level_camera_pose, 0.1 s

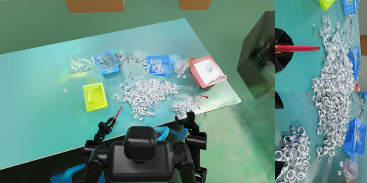R 337 1198 455, -21 59 78, 96 -1 27, 94. L -236 1284 443, 41 40 82, 90 -2 -44, 14. Camera 1307, -2 87 49, 100 2 0
R584800364479559578596499527094 L441821361541540582590498456014

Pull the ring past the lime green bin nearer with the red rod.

L437808363534542584593498463000
